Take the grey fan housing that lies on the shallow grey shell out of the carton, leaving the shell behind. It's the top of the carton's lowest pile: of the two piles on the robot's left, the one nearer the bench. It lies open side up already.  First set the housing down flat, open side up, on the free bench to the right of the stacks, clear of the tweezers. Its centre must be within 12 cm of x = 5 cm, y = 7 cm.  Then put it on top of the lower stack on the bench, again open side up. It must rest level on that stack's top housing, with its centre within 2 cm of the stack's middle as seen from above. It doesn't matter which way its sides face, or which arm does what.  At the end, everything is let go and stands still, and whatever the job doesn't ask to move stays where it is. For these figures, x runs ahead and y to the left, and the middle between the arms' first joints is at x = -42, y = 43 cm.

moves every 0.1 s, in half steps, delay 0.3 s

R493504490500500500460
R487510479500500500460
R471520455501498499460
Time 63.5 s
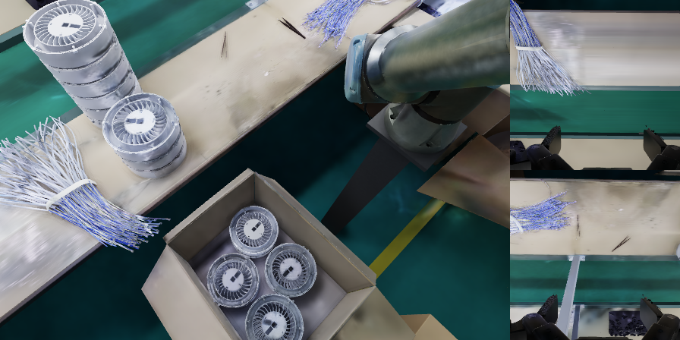C564 R536542426466588534427499432087 L347543251467588536427501432088

R462528441501494499460
R446538415501486496460
R437546401501480493466
R427556383505470489477
R424560380508462486492
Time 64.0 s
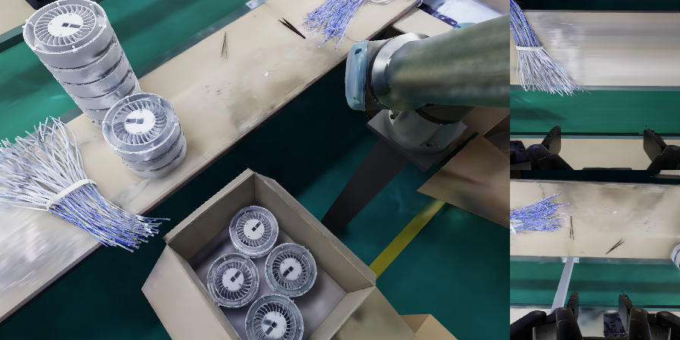C564 R530546418466588534429500430041 L347543251467588536427501432088

R422564376508452483500
R422564376508446480500
R425568379508442477500
R425568381509440479500
R430568386509438479500
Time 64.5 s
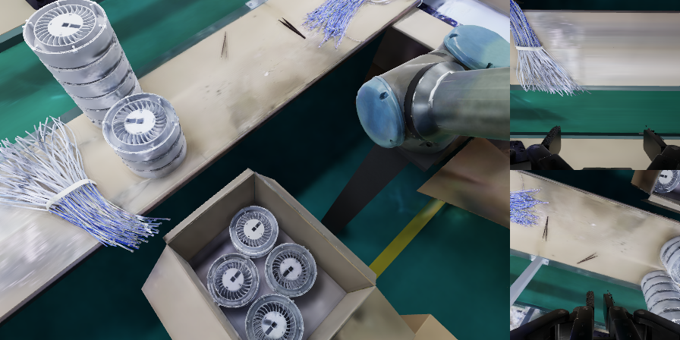C564 R513559391466590529452510413012 L347543251467588536427501432088

R432568388509438479500
R434570390509438476500
R434570390509438476500
R432572388511438477500
R432572388511438477500
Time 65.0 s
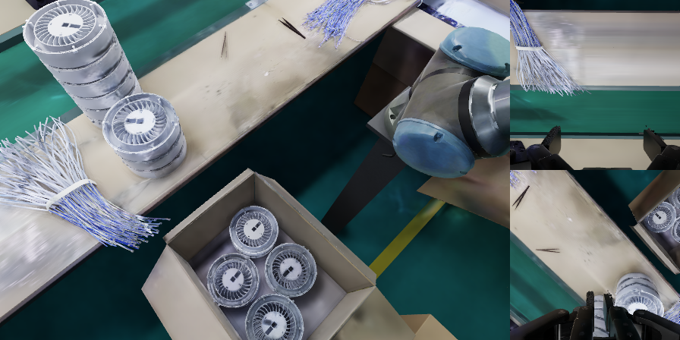C564 R497574365471593520501521402012 L347543251467588536427501432088

R431578384509440479500
R431580384509442479500
R431584384508448483500
R431584384507454484500
R435582391505466489500
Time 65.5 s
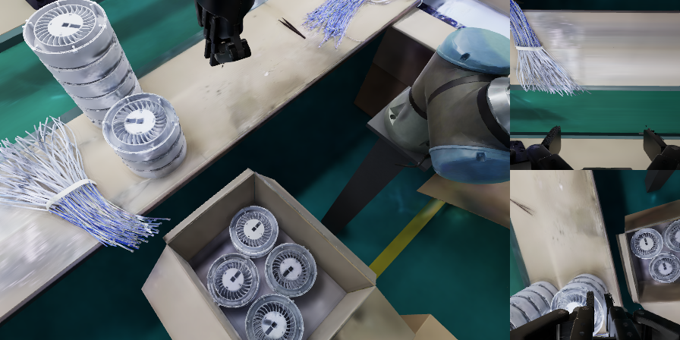C564 R482591339480597515550523417012 L347543251467588536427501432088

R440578398504474490500
R452564418503484494500
R460554432501490496500
R474536455
R481526468
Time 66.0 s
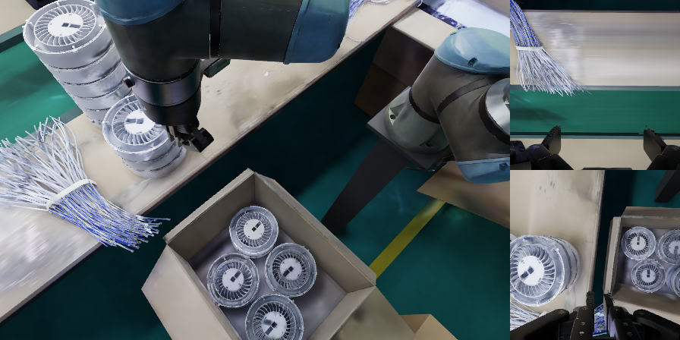C564 R467610314486598514575520437012 L347543251467588536427501432088

R491510486
R496504493
hold
hold
hold
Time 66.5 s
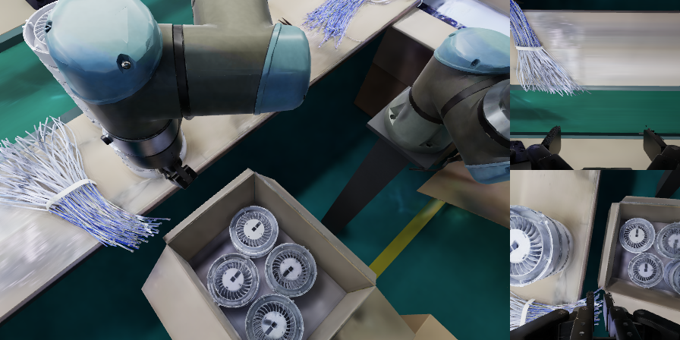C564 R462616305487598514577519439012 L347543251467588536427501432088

hold
R503512494
R505526489
R514554477499498499500
R519570468498496496500
R526600456494492492500
R529616450491490489500
R530636448487486488500
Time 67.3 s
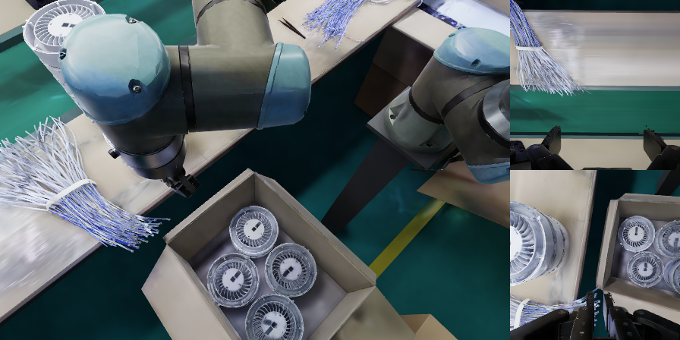C564 R463622303487598514577519440012 L347543251467588536427501432088

R529638450488484486500
R525646457488484486500
R522646463488486486500
R515650473490490490500
R511650480493492493500
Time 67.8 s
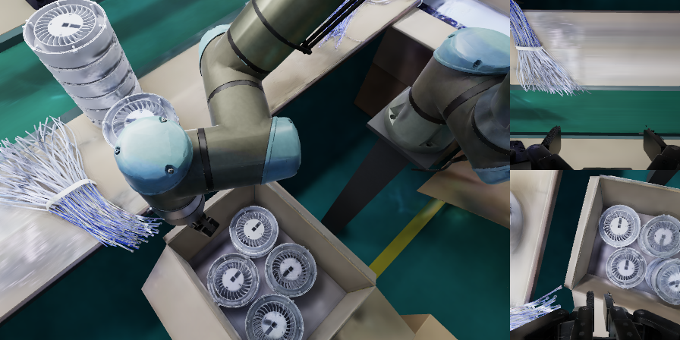C564 R469650292494600506584508446012 L347543251467588536427501432088

R504652490
R500652494
R497652497
R496652499
R494652500
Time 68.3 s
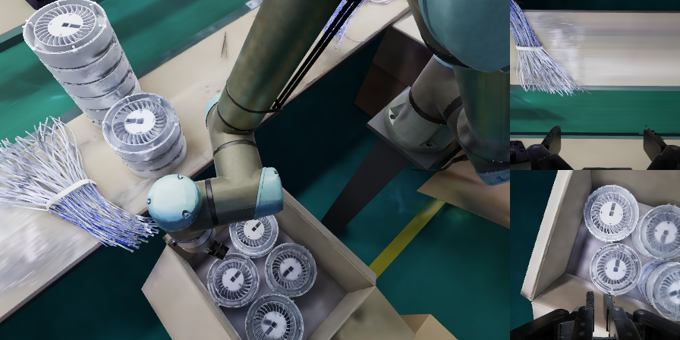C564 R471680287500600500588500452012 L347543251467588536427501432088

R492652500
R493642502
R493632502
R494606503
R494588503
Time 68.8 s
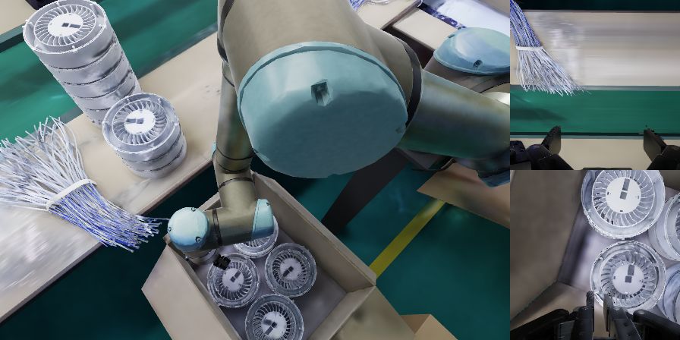C564 R470718286500600500588500452012 L347543251467588536427501432088

R496558502
R497544500
R499520501
R501510501
hold
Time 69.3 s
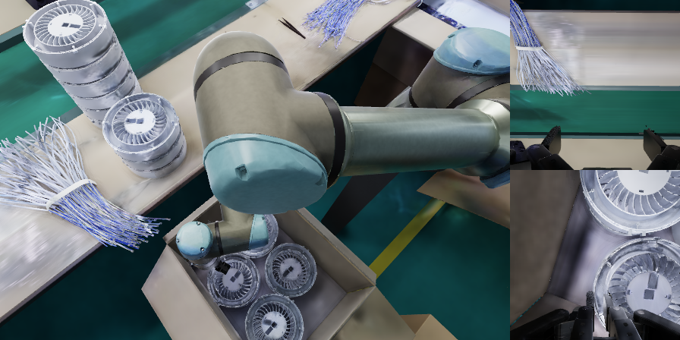C564 R468739286500600500588500452012 L347543251467588536427501432088

hold
R499510499
R497518497
R494528494
R496532496
R497530497
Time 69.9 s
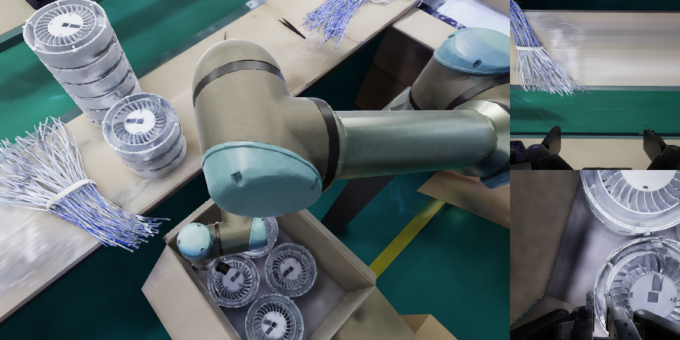C564 R468742286500600500588500452012 L347543251467588536427501432088

R500524497
R499520499
R497520500
R496520502
R497520503
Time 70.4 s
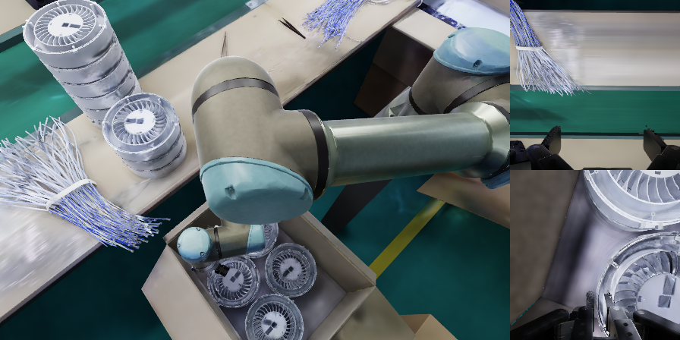C564 R467748286500600500588500452012 L347543251467588536427501432088

R499520501
R499518501
R500510500
R501504499
R506500497500500500487
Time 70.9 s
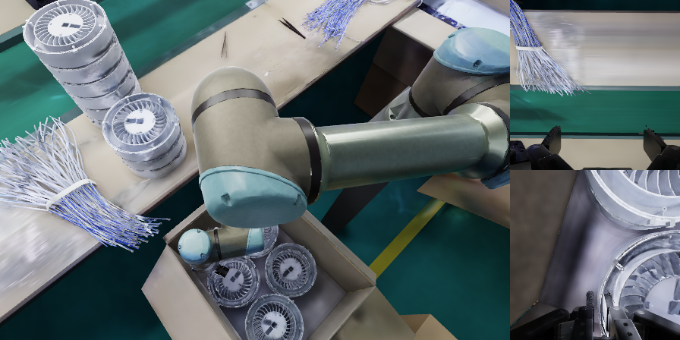C564 R466753286500600500588500452012 L347543251467588536427501432088

R506500497500500500487
R506500497500500500487
R501500499500500500494
R501500499500500500494
R500500500500500500494
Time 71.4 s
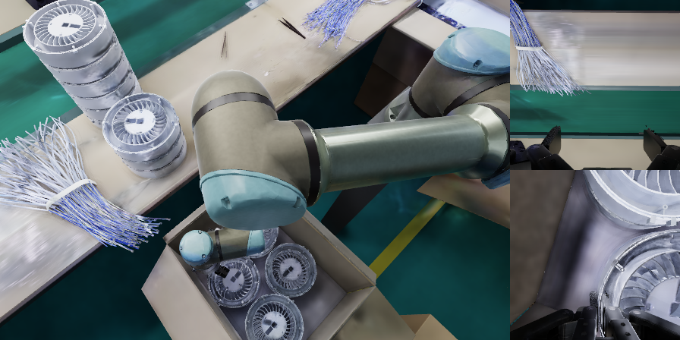C564 R467754286500600500588500452006 L347543251467588536427501432088

hold
R504494498
R510486498
R508476497
R501468499
R499450499
R499436499
R497406500
R497386500
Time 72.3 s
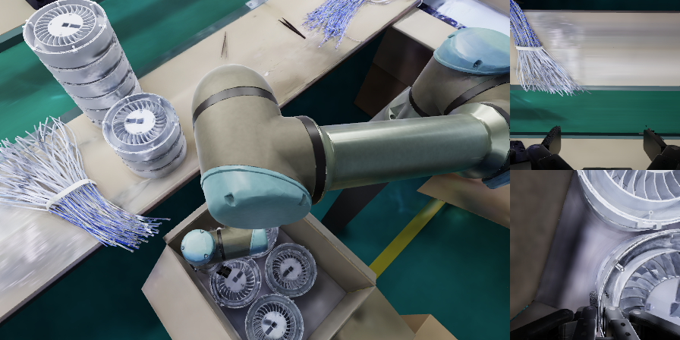C564 R469750285500600500588500452006 L347543251467588536427501432088

R503360506
R506348511
R515340519
R516340524
R519342532500504500494
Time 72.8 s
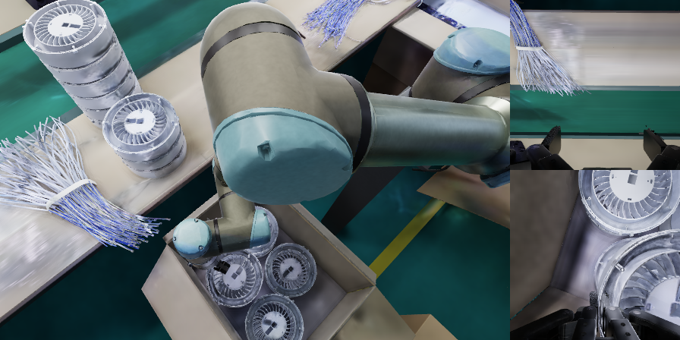C564 R469726286500600500588500452006 L347543251467588536427501432088

R519344538500508500494
R524348548500522500494
R525350555500532500494
R526356566501546501494
R527358573501554501494
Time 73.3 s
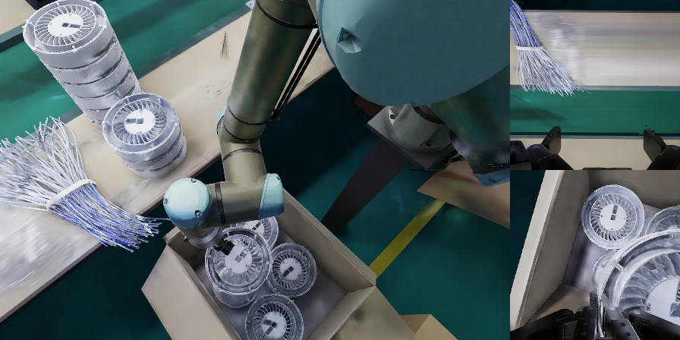C564 R474690292501600500586499449006 L347543251467588536427501432088

R530376584501562501494
R532388591499566501494
R531416601499568501494
R531430607500568500494
R531452612500566500494
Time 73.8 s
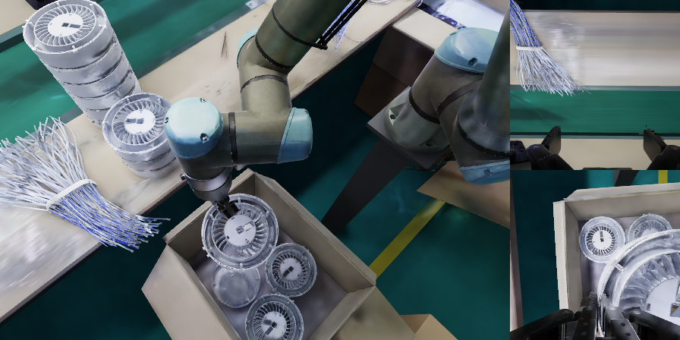C564 R481659308500600500560500420006 L347543251467588536427501432088

R532460614500566500494
R532476617500568500494
R531482618500568500494
R531492624500568500494
R531494627500566500494
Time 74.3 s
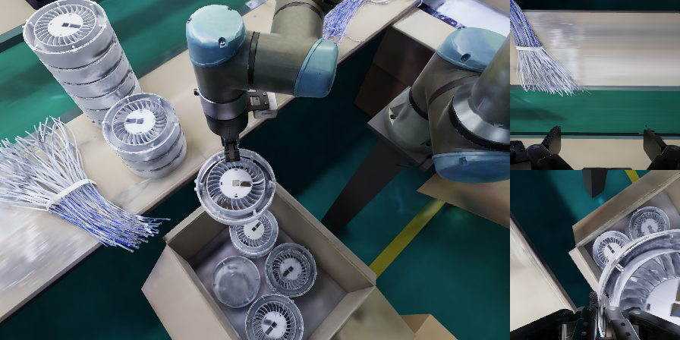C564 R488646333500600500510500401006 L347543251467588536427501432088

R534500635500566500494
R536502642500566500494
R539504651500562500494
R539502653500556500494
R540504655500542500494
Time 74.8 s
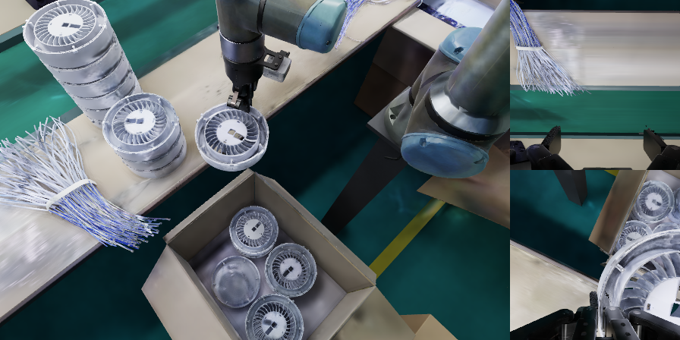C564 R494645359501600500463500407006 L347543251467588536427501432088

R539504656501532501494
R533524642501518501494
R530542628500510500494
R522560590
R517564566
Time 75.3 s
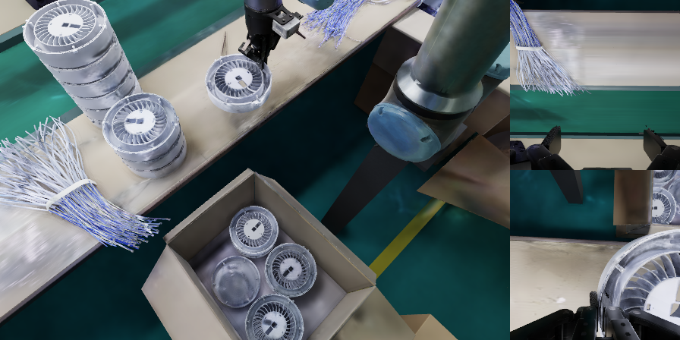C564 R504646397500600500428500430006 L347543251468588536427501432088

R508554532
R505540521
R500518508
R500508506
R500498503
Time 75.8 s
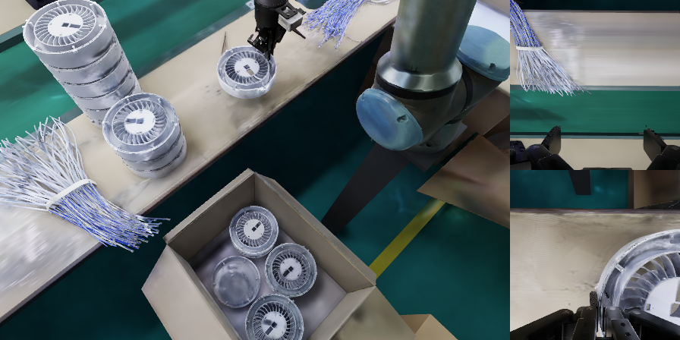C564 R508658414500600499427500432006 L347543251468588536427501432088

hold
R501506501
R500514503
R500520500
R501518499
R501516499
R501514499
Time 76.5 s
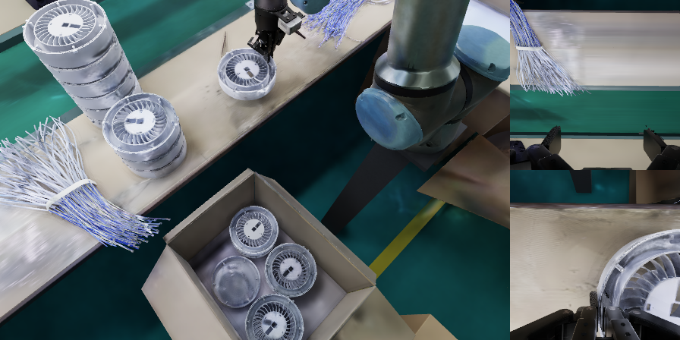C564 R508661415500600500427500432006 L347543251468588536427501432088

R501510499
R503504500
R504502501500498500514
R506500503500498500507
R504500501500500500507
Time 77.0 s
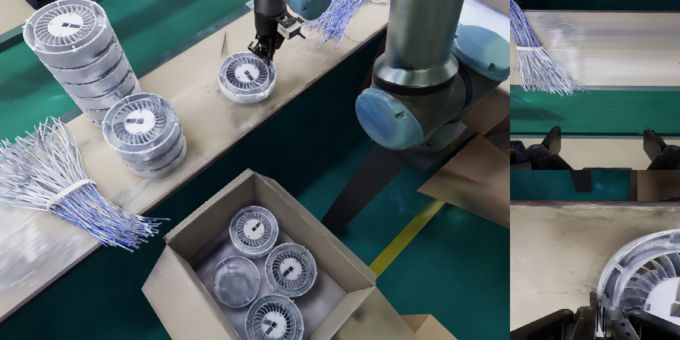C564 R508664415500600500427500432006 L347543251468588536427501432088

hold
hold
hold
hold
hold
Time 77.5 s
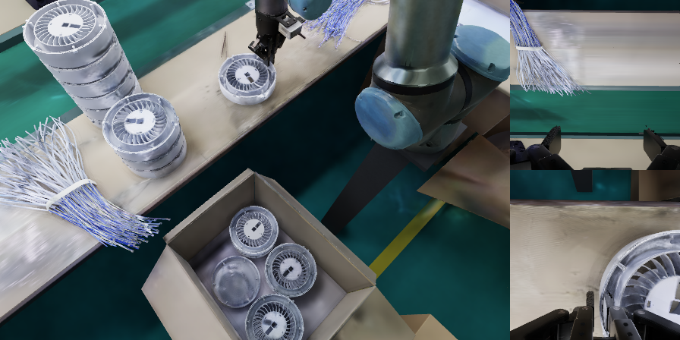C564 R509664415500600500427500432012 L347543251468588536427501432088

hold
R500492500
R500482500
R497468500
R496460499
R494464500
R496472499
R497486500
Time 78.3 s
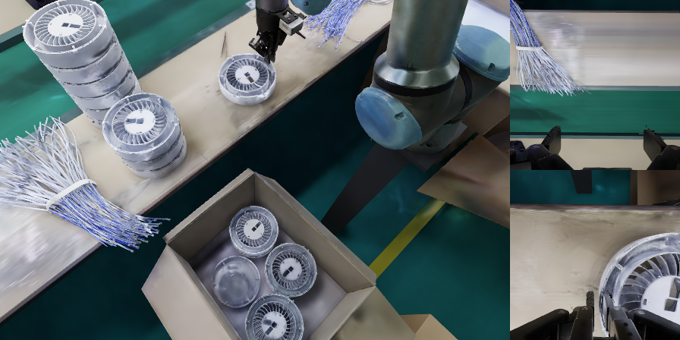C564 R509662415500600500427500432012 L347543251468588536427501432088

R497494500
hold
hold
hold
hold
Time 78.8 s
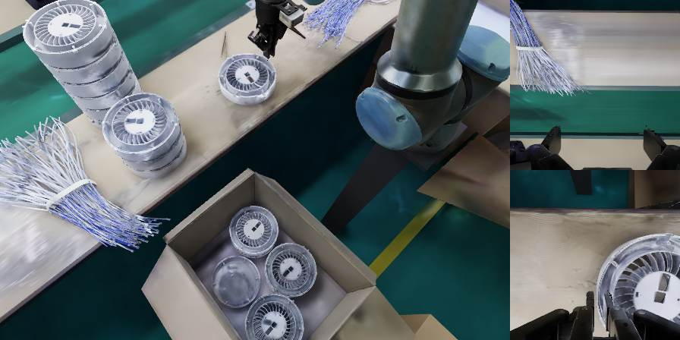C564 R508656415500600500427500432012 L347543251468588536427501432088

R497508500
R496516502
R497522500
R499522501
R500522500
R503522500
R504522501
R504522501
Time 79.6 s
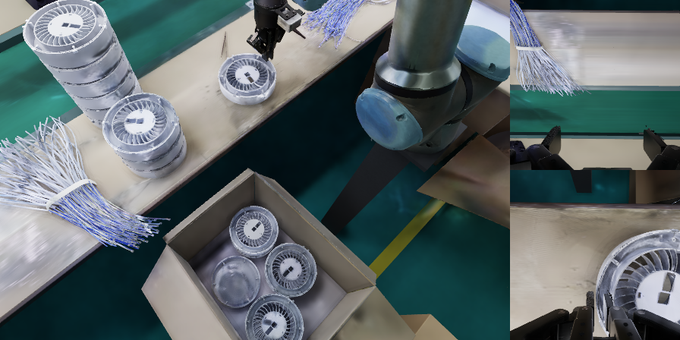C564 R507660415500600500427500432012 L347543251468588536427501432088

R504520501
R503518500
R501512499
R498506496
R498502496500500500487
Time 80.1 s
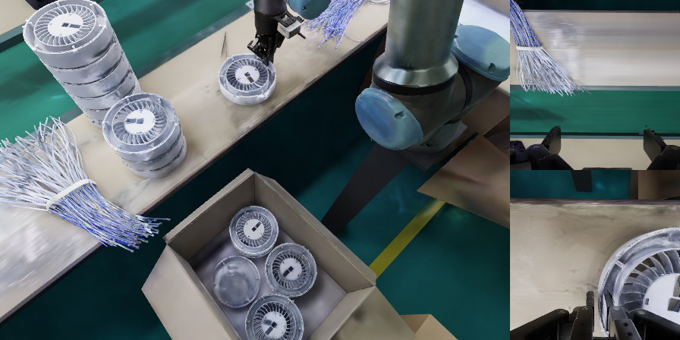C564 R508664416500600500427500432012 L347543251468588536427501432088

R497500494500500500487
R497500497500500500487
R500500497500500500493
R500500500500500500493
R501500499500500500493
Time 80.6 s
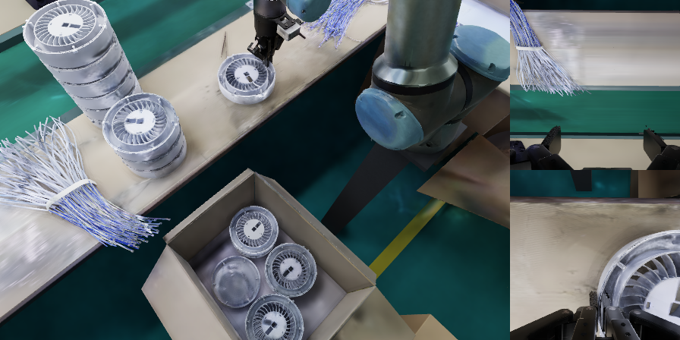C564 R508665415500600500427500432006 L347543251468588536427501432088

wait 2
R500488500
R500474500
R497444497
R493422493
R477396475
R465384458
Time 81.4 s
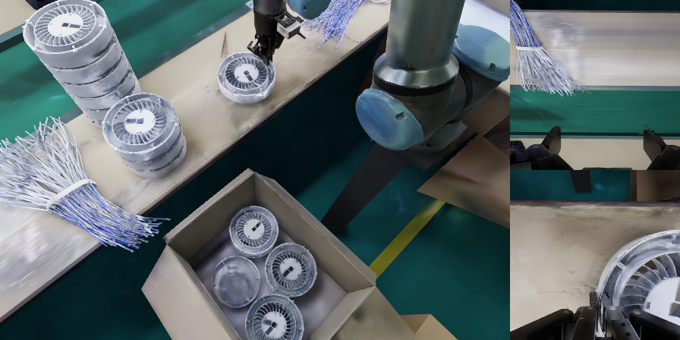C564 R508663415500600500427500432006 L347543251468588536427501432088

R449376437
R442376428
R423392413
R413406406
R396438398
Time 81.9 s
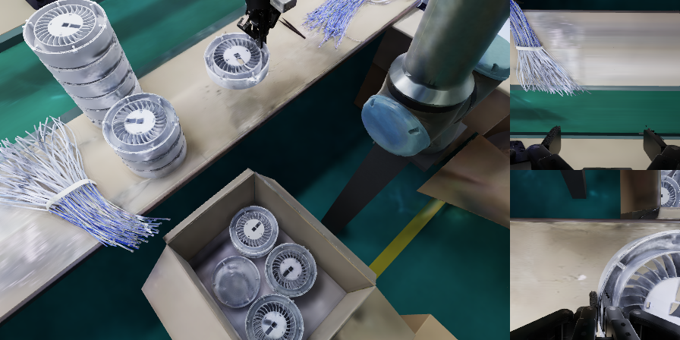C564 R501639406500600500427500432006 L347543251468588536427501432088

R389454396
R380482394
R380492394
R389504402
R396504409
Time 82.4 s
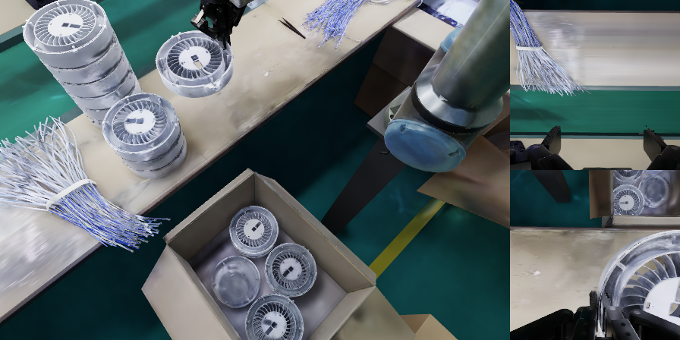C564 R479622383500600500427500432006 L347543251468588536427501432088

R416514431
R431522445
R458526468
R470522479
R487514493
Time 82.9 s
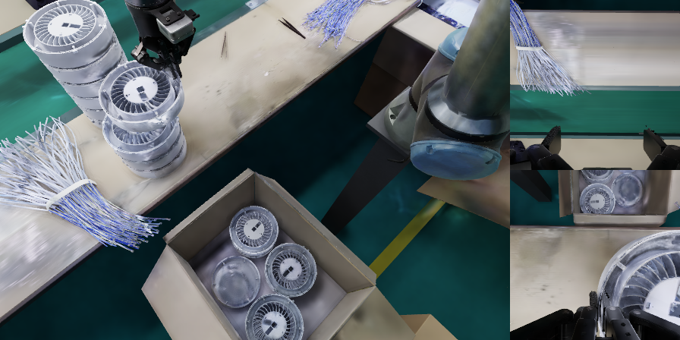C564 R456623363500600500427500432006 L347543251468588536427501432088

R493506499
hold
hold
hold
R497508500
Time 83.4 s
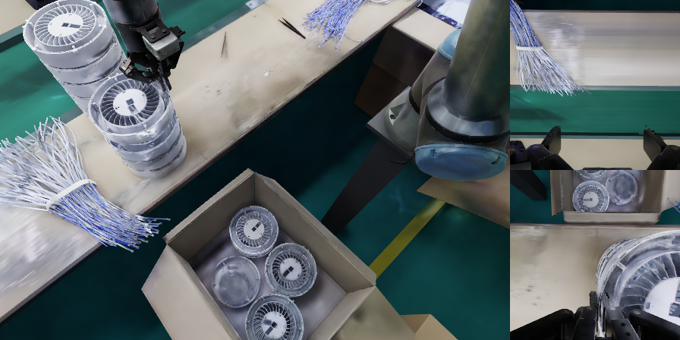C564 R451627360500600500427500432006 L347543251468588536427501432088

R497514500
R497520500
R500518500
R500516500
R500514500
R500510500
R500506500
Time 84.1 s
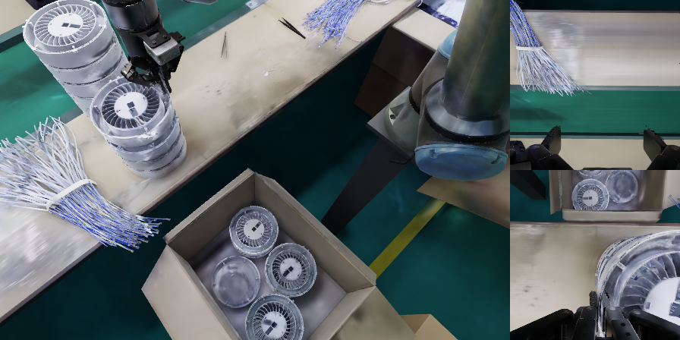C564 R451630360500600500427500432006 L347543251468588536427501432088

R503502503500498500514
R504502504500498500506
R504500504500500500506
hold
hold
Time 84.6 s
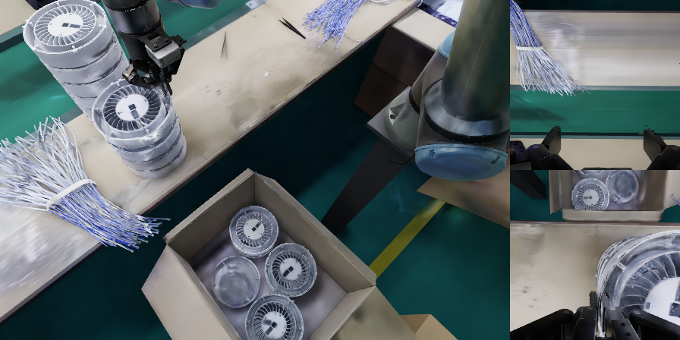C564 R451631360500600500427500432010 L347543251468588536427501432088

hold
hold
R500488500
R500476500
R500456500
R500444500
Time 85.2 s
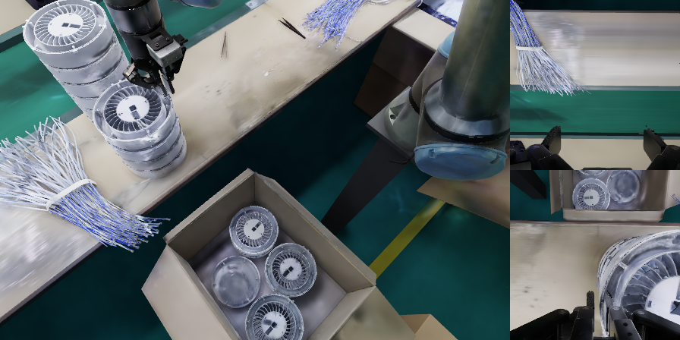C564 R451631360500600500427500432012 L347543251467588536427501432088

R514422503500500500540
R528408508500500500540
R555404514501500501540
R570412520500500503540
R577426518500500500540
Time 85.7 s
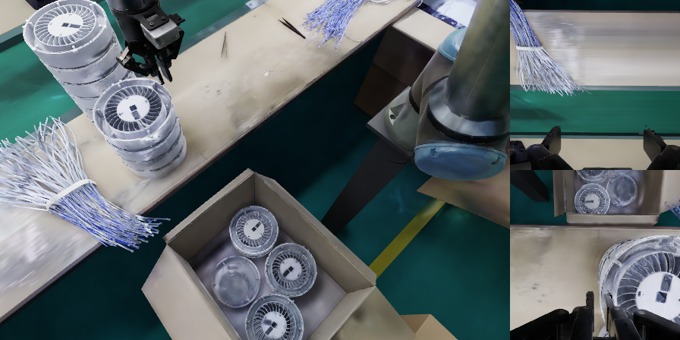C564 R453619361501600500427500432019 L347543251467588536427501432088

R568436515500500500537
R548456510500498500525
R534470508500498500513
R516488504
R507496501
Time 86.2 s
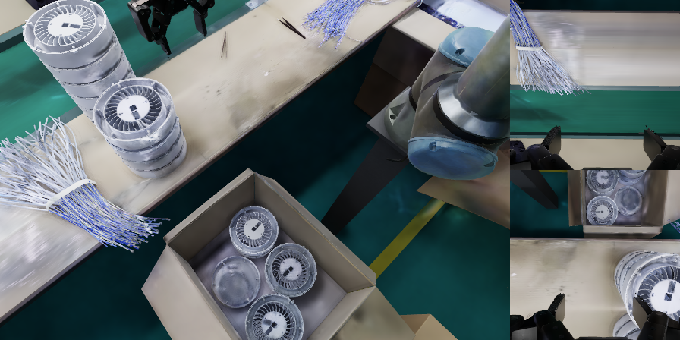C564 R468601364500600500427500432080 L347543251467588536427501432088

hold
hold
hold
hold
hold
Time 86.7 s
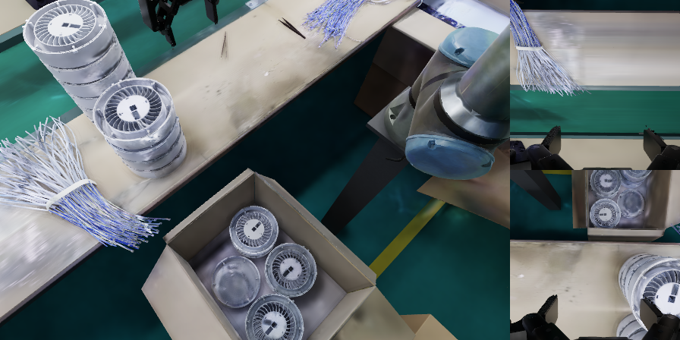C564 R471599365500600500427500431087 L347543251467588536427501432088

hold
hold
hold
hold
hold
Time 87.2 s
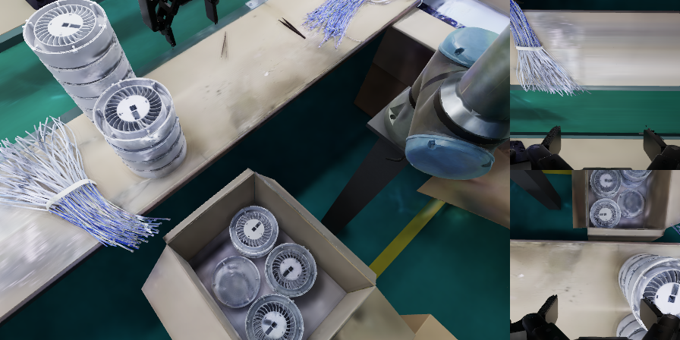C564 R471599365500600500427500431087 L347543251467588536427501432088

hold
hold
hold
hold
hold
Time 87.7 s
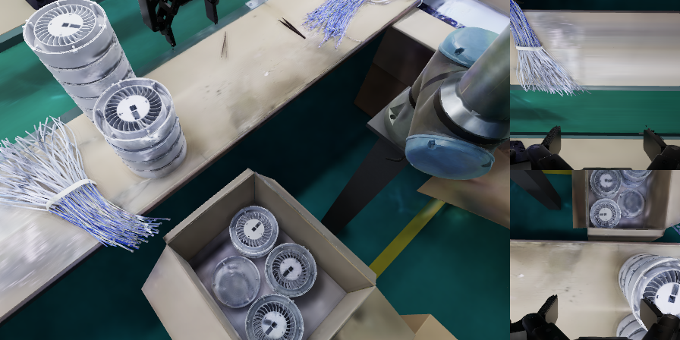C564 R471599365500600500427500431087 L347543251467588536427501432088

done
